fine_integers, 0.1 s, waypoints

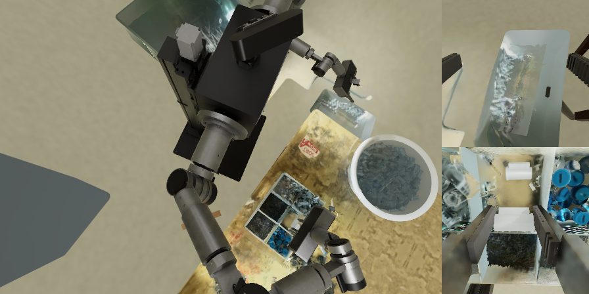R 460 -349 92, 0 1 -100, -22 -98 -1, 32. L 603 406 -185, 76 4 -65, 3 -100 -2, 92. Base. Head -40 52. Camera 154 -343 972, -7 17 -98, 92 40 0
45976,-34931,9174,-31147,3496,-22,3210,60325,40630,-18514,-28281,-203,-12914,9200,0,0,0,-6987,9006

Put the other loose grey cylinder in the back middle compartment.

45688,-35595,7728,-31252,3692,96,0,60322,40651,-18518,-28302,-194,-12914,9200,-2,1,-5,-6971,8992
